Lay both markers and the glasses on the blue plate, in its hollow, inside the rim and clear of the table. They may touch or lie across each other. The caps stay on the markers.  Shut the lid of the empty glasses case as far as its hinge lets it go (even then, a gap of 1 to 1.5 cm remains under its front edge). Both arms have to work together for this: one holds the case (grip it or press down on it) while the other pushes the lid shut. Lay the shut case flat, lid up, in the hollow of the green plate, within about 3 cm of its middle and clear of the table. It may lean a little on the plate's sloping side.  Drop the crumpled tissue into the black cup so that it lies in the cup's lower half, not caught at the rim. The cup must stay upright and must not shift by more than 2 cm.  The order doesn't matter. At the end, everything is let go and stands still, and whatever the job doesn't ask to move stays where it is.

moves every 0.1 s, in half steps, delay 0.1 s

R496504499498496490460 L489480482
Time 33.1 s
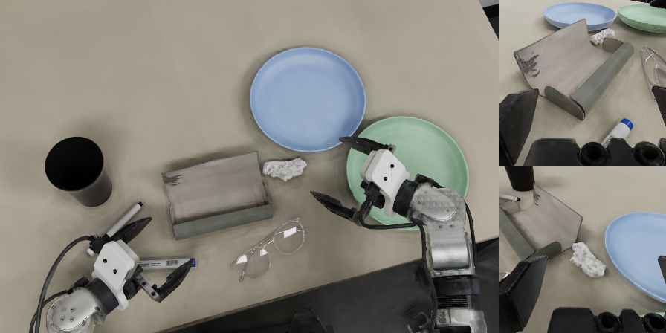C569 R525714330418529550549491587086e562700261 L469719305569527568571493430087e441707227

R492508501495492479460 L477458464502500502500
R490510501494490473470 L472444457
R492508501494490471489 L472436457506500501500
R492510501495490469500 L470436455506500501500
R494510501494490471500 L470438457506500503500
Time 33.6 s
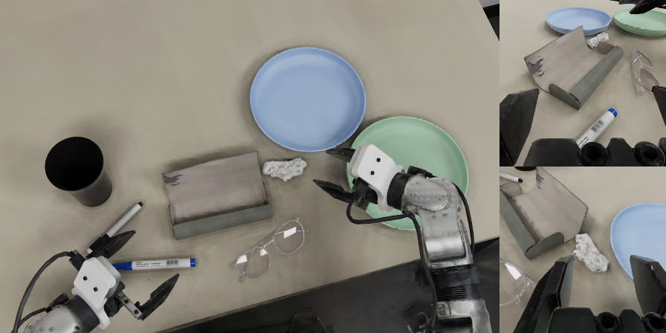C569 R523716331421543544543487590043e563697264 L464711297568528568572495430087e438704220

R494510501494490471500 L470438457506500503500
R496510501494490471500 L470442459
R496508501496492473500 L471446461504500501500
R500508502497494479500 L478458472
R498508502496492475500 L486476486
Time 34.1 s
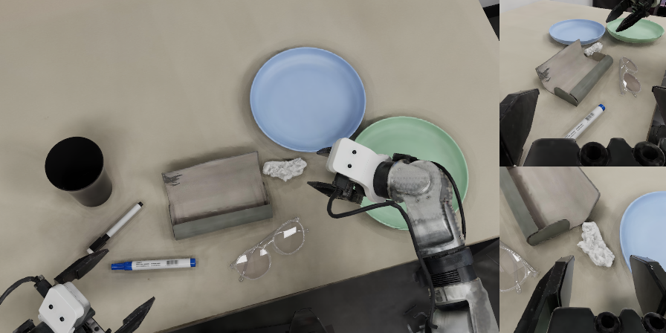C569 R521718330427559535532484593042e563693269 L458700288568527568571498430087e435699213

R495508505495488465500 L493490495
R495514505492488458500 L496498499
R497518504490488456500 L496500499
R500520502490488456500
R495518503490488456500
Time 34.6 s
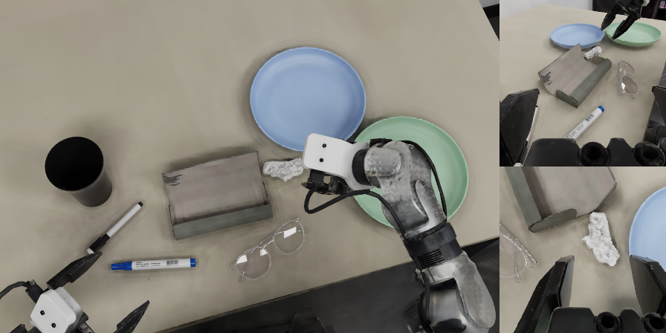C569 R518719331442577525517482597042e559688276 L457697287568526569571499430087e434698212

R495516503492488456500 L496500499
R497516504492488458500
R503512505495494469500
R503510507495494469500
R499508506495492467500
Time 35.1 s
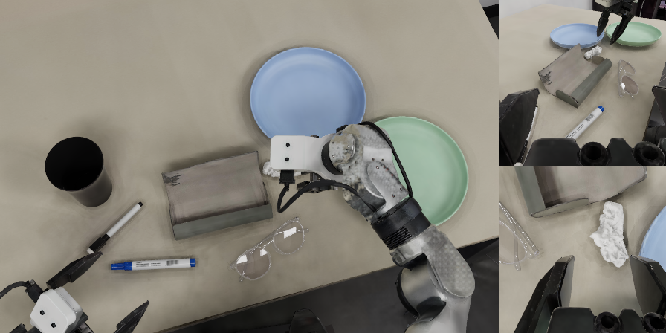C569 R516723330463592515502485599042e552682283 L457697287568526569571499430087e434698212

R499504508496494471500
R507502507498498484500
R509498505501502492500
R505494507
R503492509
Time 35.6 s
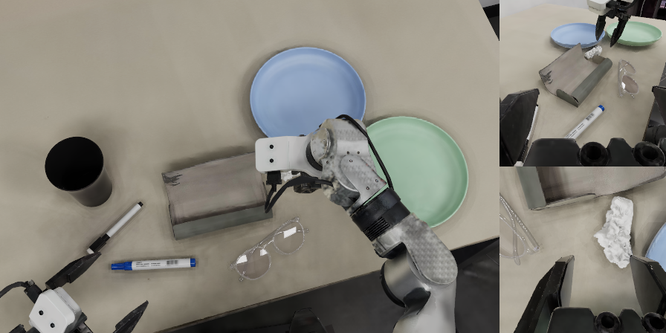C569 R515724330475596510496489599042e547680285 L457697287568526569571499430087e434698212

R503492509
R503492509
R503492509
R503492509
R501492508
R501492508
R501492506
R501492506
R501492506
R503492509
R503492509
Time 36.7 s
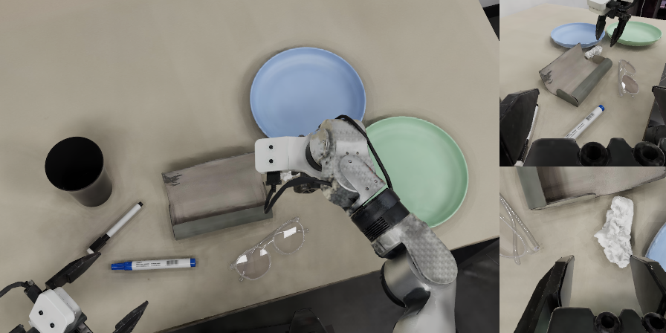C569 R516724330476596510496489599042e547680285 L457697287568526569572499430087e434697212

R503492509
R501492508
R501492508
R501492508
R501492508
R501492506
R499492506
R499492504
R501494504
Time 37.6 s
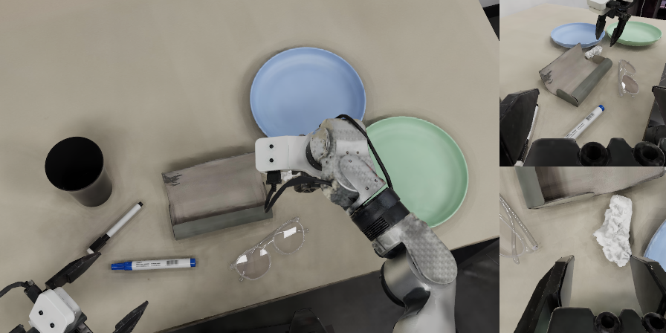C569 R516724331476596511496488599042e547680285 L457697287568526569572499430087e434697212

R501494506
R501494506
R503494505
R501494504
R499494504
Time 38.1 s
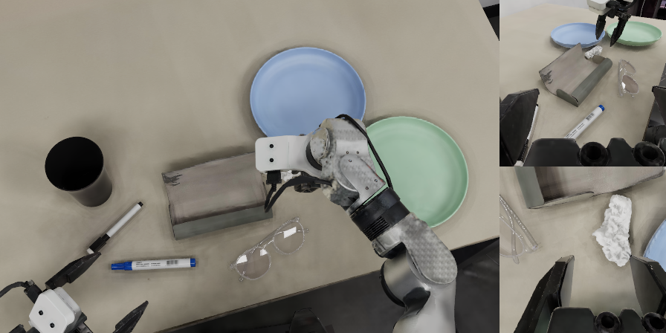C569 R516724331476596511496488599042e547680285 L457697287568526569572499430087e434697212

R501494506
R501494506
R492504513
R481512521504504501500
R483510520
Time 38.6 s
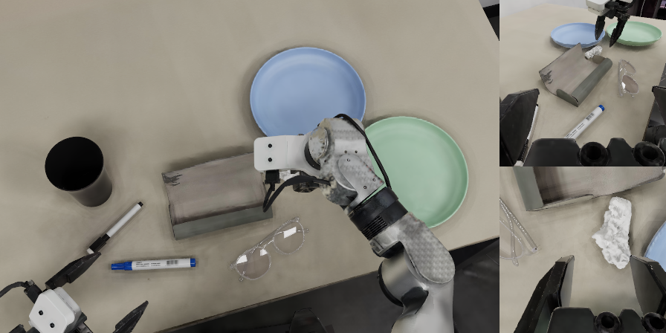C569 R514725331476596510496488599042e546680285 L457697287568526569572499430087e434697212

R491512517
R496514516
R494512513
R499510510
R501508508
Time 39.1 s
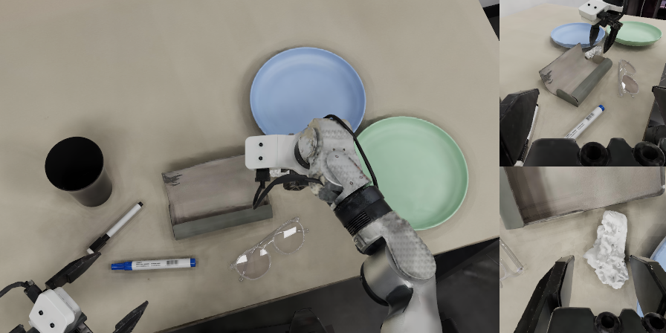C569 R512729333476596511498488599042e541681286 L457697287568526569572499430087e434697212

R499510506
R500514502
R502516498
R502514498
R500508500
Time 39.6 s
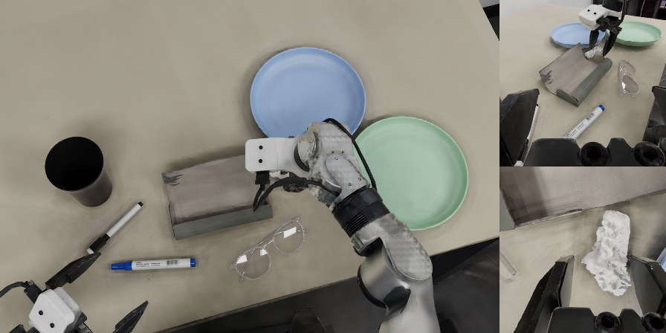C569 R512732333476596512498487599042e541682286 L457697287568526569572499430087e434697212

hold
hold
hold
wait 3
R502498502500500500460 L500500500500500500473
R500498502500500500460 L500500500500500500473
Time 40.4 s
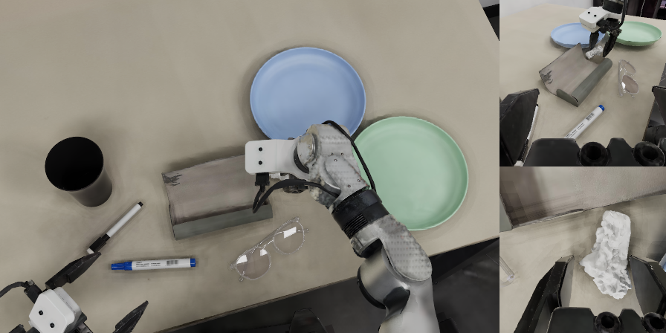C569 R512733333476596512498487599035e541682286 L457697287568526569572499430081e434697212

R500498500500500500473 L500500500500500500485
R500498500500500500481
R500496502500500500481
R502498502500502500481
hold
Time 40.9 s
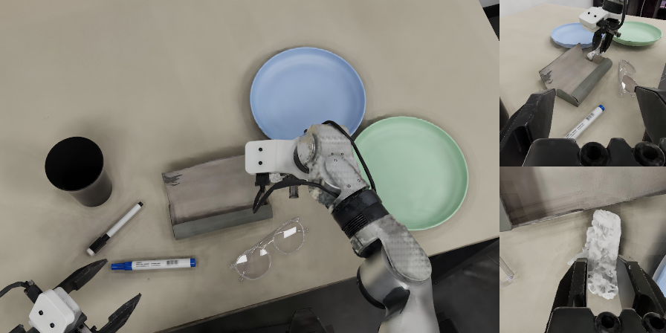C569 R512733333476596512498487599019e541683286 L457697287568526569572499430061e434697212

hold
hold
hold
hold
hold
hold
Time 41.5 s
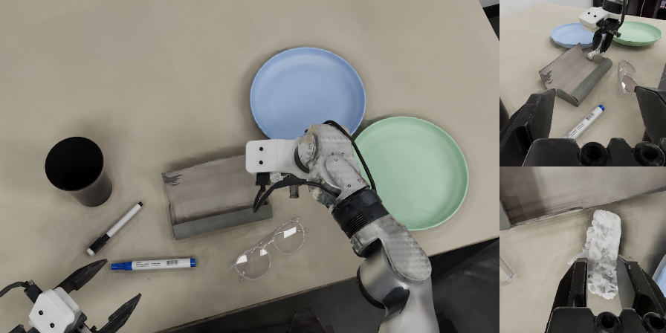C569 R512733333476596512498487599019e541682286 L457697287568526569572499430061e434698212

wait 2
R494468497502500502490 L503500505498500498500
R491438495501500506490 L507502509497498495500
R487418490501500508490 L510504512495498493500
R489446492499500508490 L509504507497498495500
R475466480499502520490 L511502510495500493500
R462474472499506534490 L514502514493498491500
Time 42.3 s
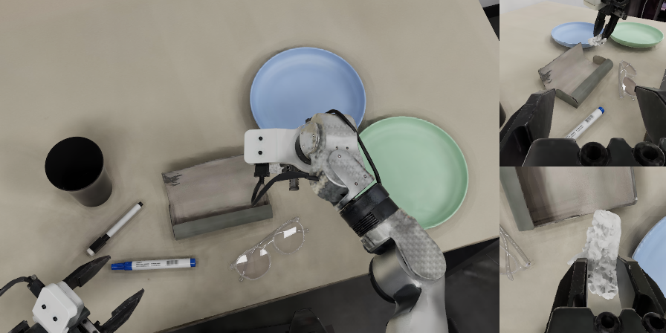C569 R510721332471595514500486599019e545681285 L458698289567527569573495431061e434698214

R451474464500508542490 L516504517492498487500
R449478464501510547490 L516508517492498487500
R448480466501512547490 L517508519492498487500
R448480466503512547490e518540472 L517508519492498489500
R448476468503510547490e512542472 L517508519490498488500
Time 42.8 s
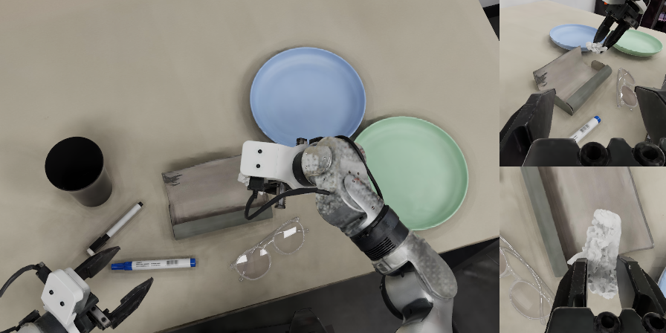C569 R501718325446583517511486598019e549687281 L460699292568525569573486433061e434700217

R447480462501508547490 L517508519490498488500
R449480464501510547490 L517506519490498486500
R448478466503510547490 L518506517492498487500
R452478467503510547490 L518506517492498489500
R450478466503510547490 L519508519492498489500
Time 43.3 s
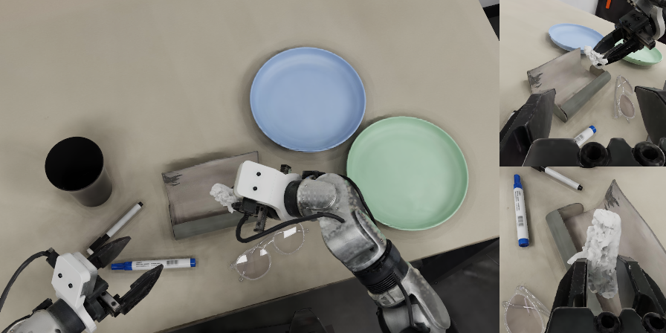C569 R489715318424560523523491597019e549698273 L463700297568524569573476436061e435702222

R450478466505510545490 L519506519492498489500
R451478464505508545490 L519506519492498487500
R451478462505508545490 L519506519492498489500
R451478462503508547490 L519506519490498488500
R468482473503504531490 L528508526492498489500
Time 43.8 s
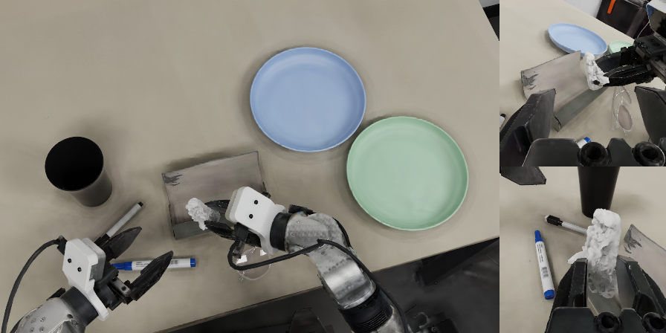C569 R479713311411532532533499594019e544708262 L466702301568523570573466440061e437704227

R484488483504500515490 L534510531492500489500
R494496489 L536510532493500491500
R494500487 L529510525495500493500
R494502487 L526508518
R494502487 L522506517
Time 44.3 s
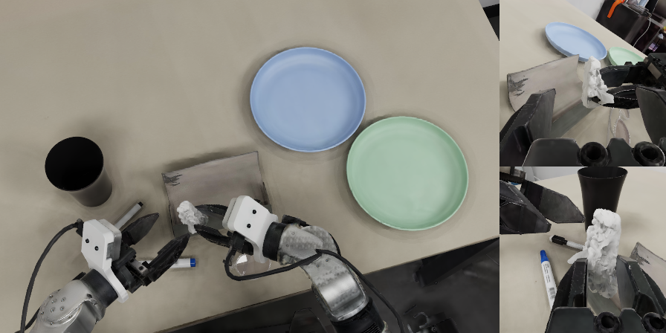C569 R476710310409523534535499594019e542710257 L471704307568521570571458444061e440706233

R494502487 L520500517
R494504487 L518500515
R494504487 L518498513
R496504487 L518498513
R496504487 L518498513
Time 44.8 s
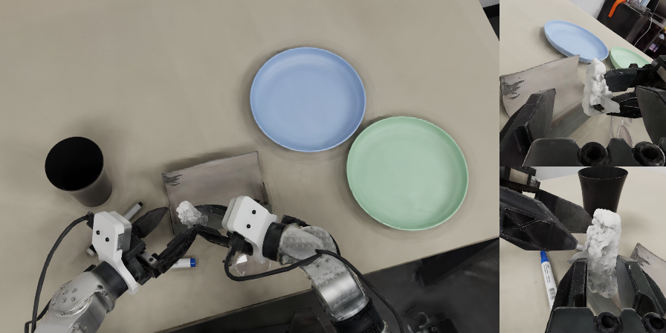C569 R476710310409523534535499594019e542710257 L474705309568522570571457444061e442707235

R496504487 L515498510
R496504487 L511496506
R496504487 L510494503
R496504487 L510492503
R496500489 L510492501
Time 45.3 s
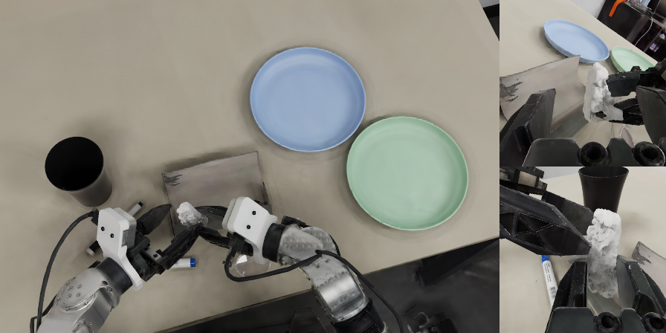C569 R476711309409523534535500594019e542710257 L475706311568522570571457445061e442707236

R497498493 L510492501
R498500498 L510492501
L510492501
L510492501
L510492501
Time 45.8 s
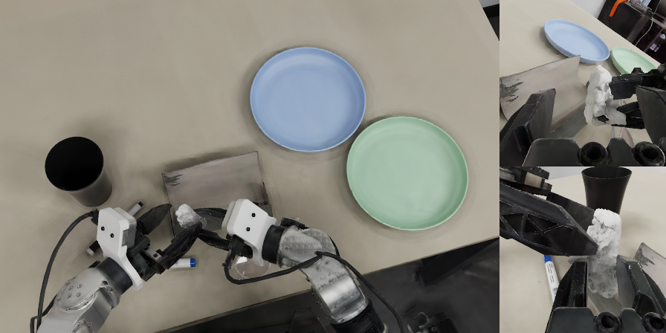C569 R476710309408522533534500594019e542711257 L475706311568522570572457445061e442707236

L510492501
L508494501
L504494501
hold
hold
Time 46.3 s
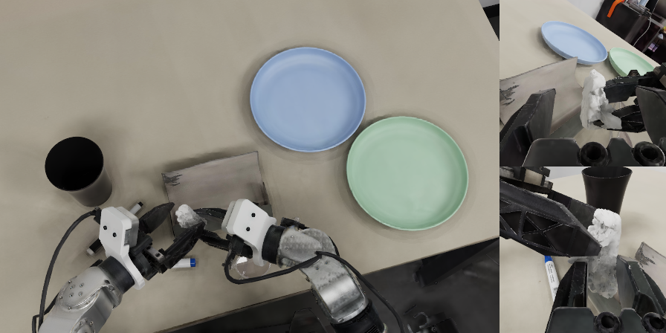C569 R476711309408523533534500594019e542711257 L476705311568521570571458443061e442707237

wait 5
L500500500498500500494
L500500500498500500494
L500500500500500500487
L500500500500500500487
L500500500500500500487
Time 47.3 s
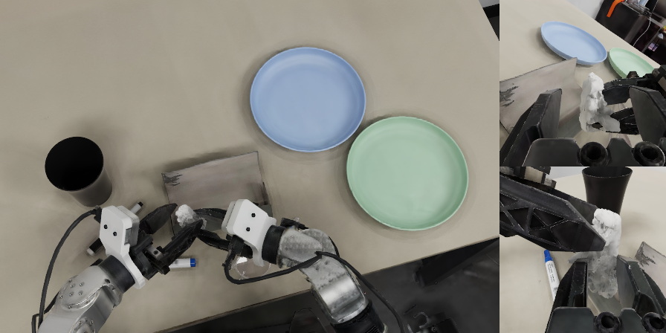C569 R476711309408523533534500594019e542711257 L476705311568522570571458444048e442707237

L500500500500500500487
L500500500500500500487
L500500500500500500487
L500500500500500500487
L500500500500500500487
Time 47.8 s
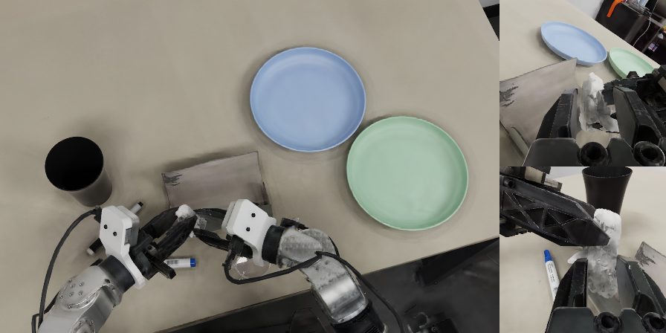C569 R476711309408523533534500594019e542711257 L476705311568522570571458444024e442707237

L500500500500500500488
L500500500500500500490
L502500498500502500492
L505500497500504498494
L507498497500504498495
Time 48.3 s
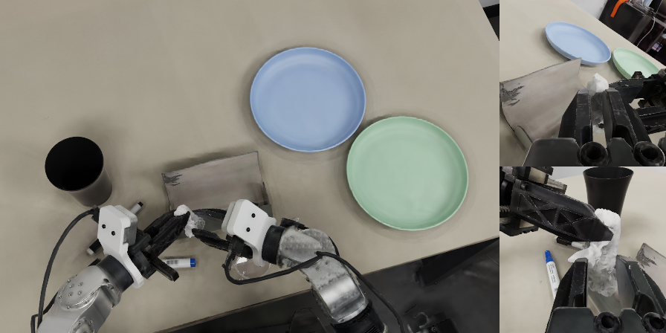C569 R476710308408522533533500594019e542711257 L475705311567523571573458445007e442707237

L509498495500504498495
L509498495500504498495
L509498495500504498495
L509498495500504498504
L509498495
L509498495
L509498497
L509498497
L507496497
L507496497
L507496497
R500498500500500500540 L507496497
R500498500500500502540 L507496497
R500496500500500502540
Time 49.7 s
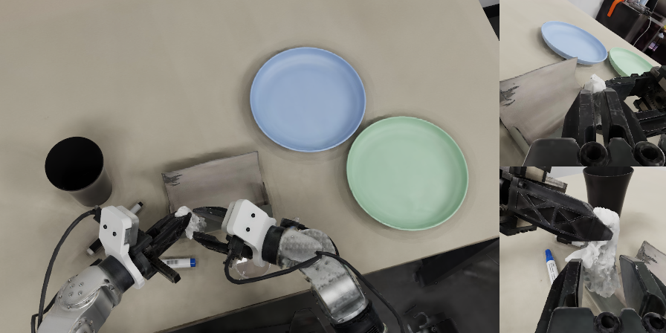C569 R476711308408523533534501594037e542711257 L476705311569521569570458443006e442707237

R498496500502500502520 L491506505
R498496500502500502506 L491504505
R500496500 L493504503
L493504503
R500496498 L493504503
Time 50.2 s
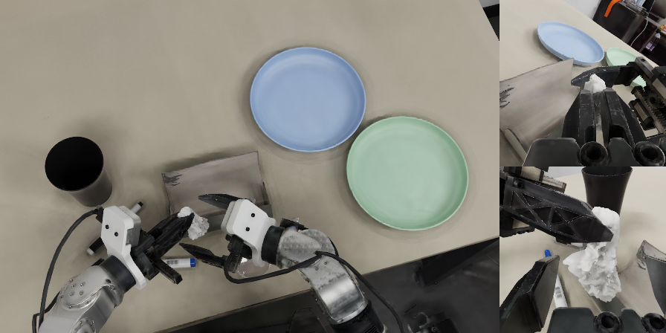C569 R476711308409523533534501594066e542711256 L477704311569521569570458442005e442707238

R528494490502494498500 L487476506499492504500
R557490482503490494500 L480446509499488506500
R574486479503488494500 L478428509499488506500
R563490483503476490500 L459448516496478512500
R554500492504466484500 L440472523496466516500
R549510499505460481500 L429484530495458519500
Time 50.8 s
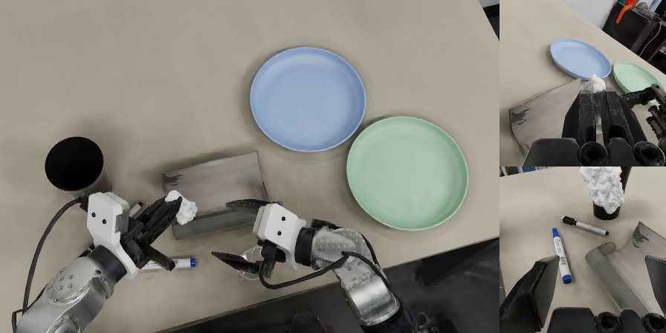C569 R487711305408530524525498597066e551709256 L472693314561525576578462450005e441705244

R548516503505460481500 L427484532495456521500
R548516503505460481500 L427484532495456521500
R548518503505460479500 L425488531495456521500e483478518
R550518503506460477500 L425490531495454519500e480476513
R550520505507460477500 L427488532495456519500
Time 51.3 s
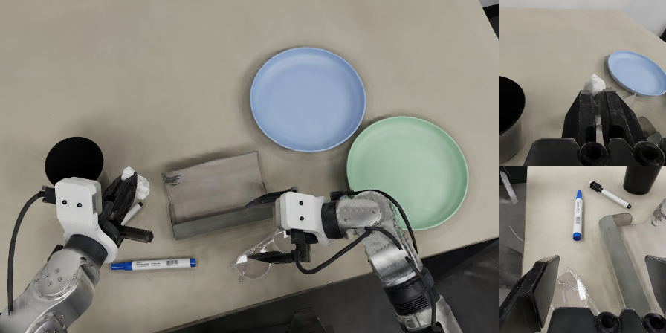C569 R497715305410544497494495600066e557701265 L457689320529534590595476478005e441701251

R552520506508460475500 L432484534497456518500
R554522506508460475500e510452542 L424486533495454519500
R555520508508460475500e506448541 L422490533495454521500e491474523
R554518506505462479500 L423490529495454521500e489472521
R536512503502476488500 L446494520496468516500
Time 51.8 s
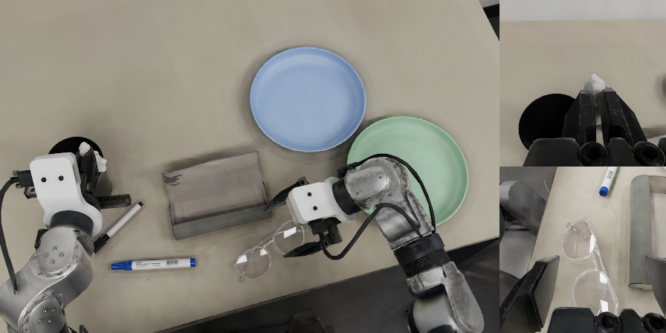C569 R507720306426561473462495592066e558692274 L443685327495537593599491509005e439696256

R538510506502478486500 L455508518496474512500
R534506505504476486500 L453518515498474512500
R537504510506476487500 L451518517498474512500
R524504504501486494500 L466522509499482508500
R516498504 L481524505499490504500
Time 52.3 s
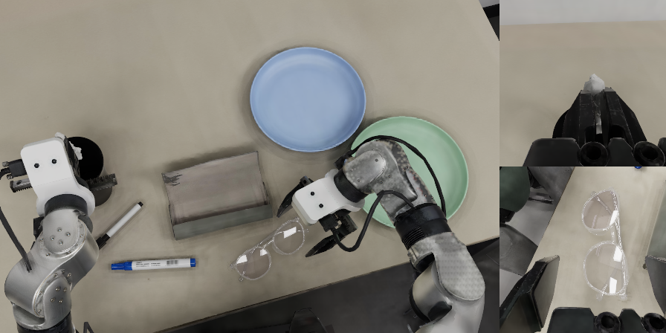C569 R513724306440570460444499583066e556683280 L435687331476538589596500526005e439695257

R509494505 L488520502502494502500
R506488511506504503500 L490516501
R504486513506504503500 L490514501
R504486513506502503500 L490512501
R502488510e501482506 L492512501
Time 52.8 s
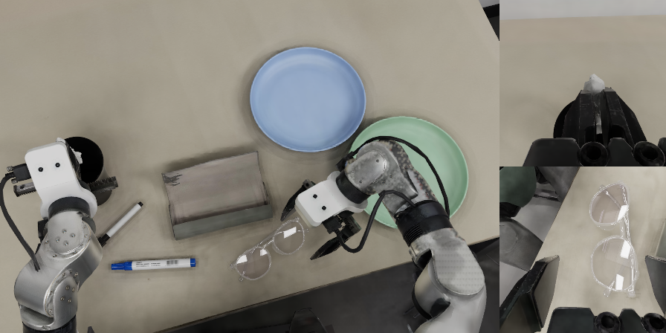C569 R515725305442570459442500582066e556681281 L434692331474538589596500528005e439697255

R502488510e501480506 L490510501
R502488510503504505500 L490504501
R504490511501504504500 L490500501
R504486515503504505500 L490500501
R504486515504504503500 L490500501
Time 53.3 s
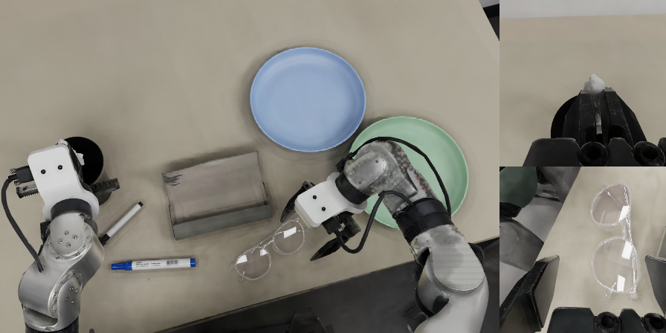C569 R515725305442570458442501582066e556680282 L434694331474538589596500528005e439697254

R502486512505502505500 L492500499
R500486512505502505500 L492500499
R500484512505502505500 L494498499
R500486512504504503500 L494498499
R500486512504504503500 L494498499
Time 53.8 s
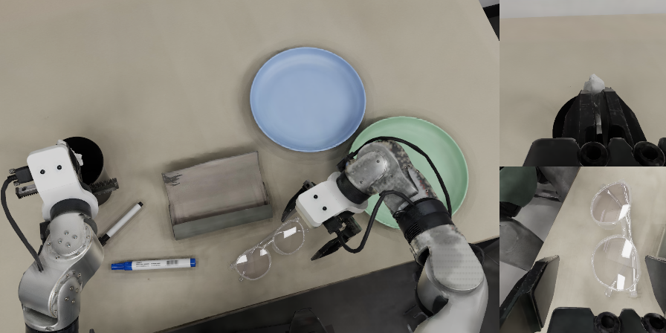C569 R515725305442570458442501582066e556680282 L433694331473538589596501529005e439697254

R502486514504504503500 L494498501
R504486515506504503500 L494498501
R504486515506504503500 L494498499
R502484514505502505500 L494498499
R504486513504504503500 L494496499
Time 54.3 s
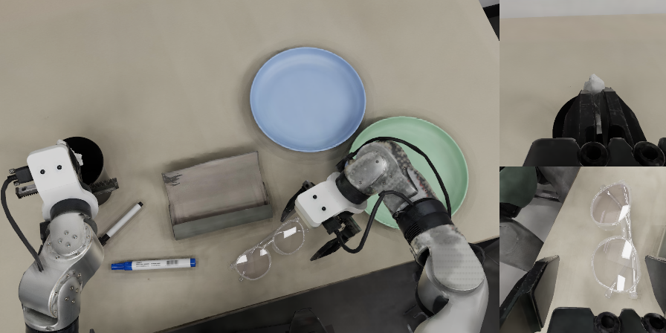C569 R515725305442570458442501582066e556680282 L433694331473538589596501529005e439697254

R502486514504504503500 L494498499
R502484512505502505500 L494498499
R502486514506504503500 L494496499
R502486514505502505500 L494496499
R502486512504504503500 L494496499
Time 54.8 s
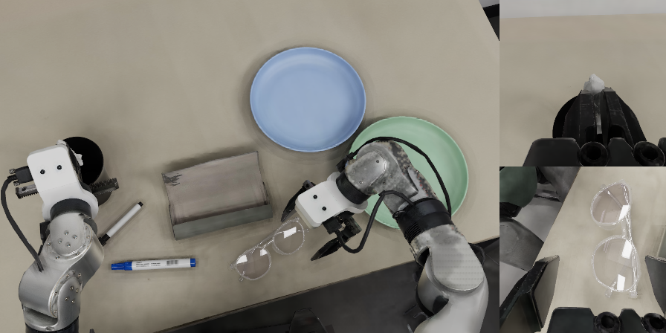C569 R515725305442570458442501582066e556680282 L433694331473538589596501529005e439697254

R504486515504504503500 L494496499
R502484512504504503500 L494496499
R502486514506504503500 L494498499
R502486512505502505500 L496498501
R502486514506502503500 L496498501
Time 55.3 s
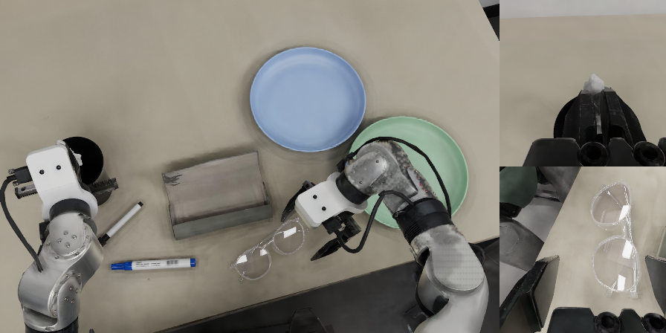C569 R515725305442570458442501582066e556680282 L433694331473538589596501529005e439697254

R504486515504504503500
R502486512504504503500
R502486512504504503500
R502486512505502505500
R502486512504502503500
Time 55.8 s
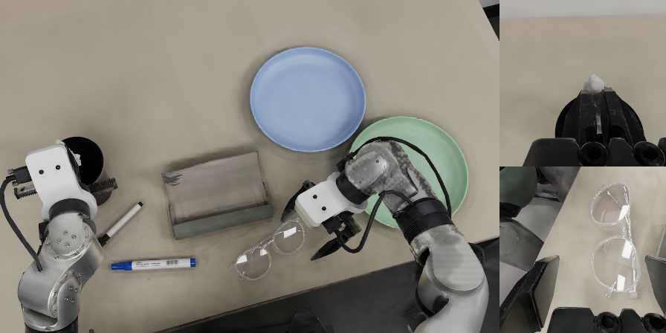C569 R515725305442570458442501582066e556680282 L433694331472538588596501529005e439697254

R502486514506504503500
R502486512504504503500
R502486512503502505500
R504486513504504503500
R502486514505504505500
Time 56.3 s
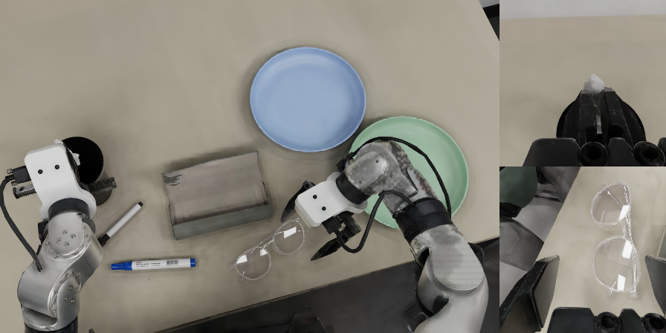C569 R515725305442570458442501582066e556680282 L432694331472537588595501530005e439697254

R500486512505504505500
R502486514504504503500
R502486512504502503500
R502486512504504503500
R500486512505502505500
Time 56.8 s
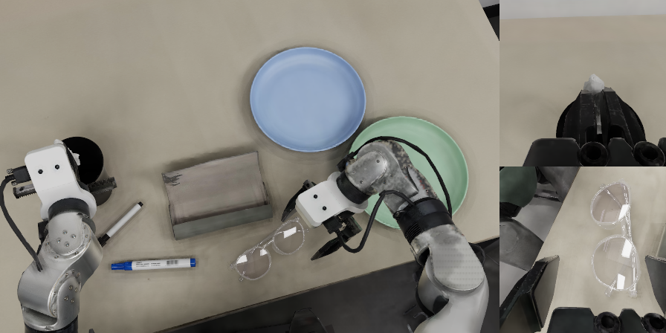C569 R515725305442570458443501582066e556680282 L432694331472537588596501530005e439697254

R500486512505502505500
R502486514506504503500
R502486514504504503500
R502488512 L500500500500500500540
R504488513504504503500 L500500500500500500540
